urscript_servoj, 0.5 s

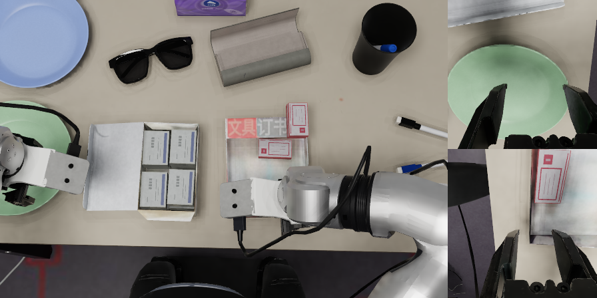R joints -103 -54 99 -27 64 61 24, 215 -103 57, 2 -1 -100, 100 7 2, 33. L joints -97 91 -102 -1 -14 5 -71, 247 272 79, -1 0 -100, -99 17 1, 57. Camera 94 -10 905, 24 1 -97, 3 -100 0
servoj([-1.7927, -0.9390, 1.7338, -0.4793, 1.1232, 1.0725, 0.4153]) # right
rq_move(152) # right
servoj([-1.6855, 1.5846, -1.7837, -0.0176, -0.2525, 0.0909, -1.2451]) # left
rq_move(77) # left

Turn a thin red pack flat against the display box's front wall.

servoj([-1.9118, -0.9723, 1.8032, -0.5484, 0.7896, 0.8784, 0.7607]) # right
rq_move(52) # right
rq_move(79) # left
